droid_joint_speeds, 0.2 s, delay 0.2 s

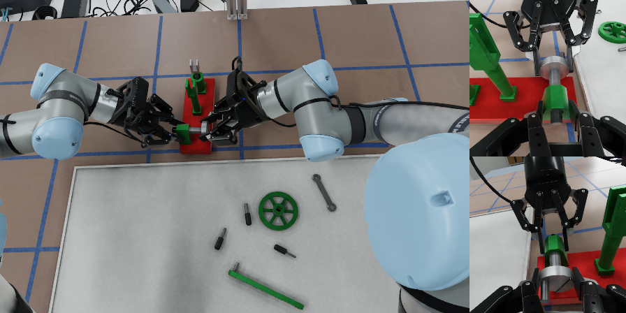R joints 100 -50 102 -152 -34 -68, 573 86 68, -4 83 -56, 99 -5 -15, 46. L joints -80 -118 -109 -55 44 109, 575 148 59, -3 -74 -67, -100 5 0, 38. Camera 176 -4 792, 41 2 -91, -2 -100 -4

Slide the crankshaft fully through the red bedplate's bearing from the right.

[-0.03, -0.01, 0.02, 0.03, 0.01, -0.05, 0.93, 0.00, 0.01, 0.00, -0.01, 0.00, 0.01, 1.00]
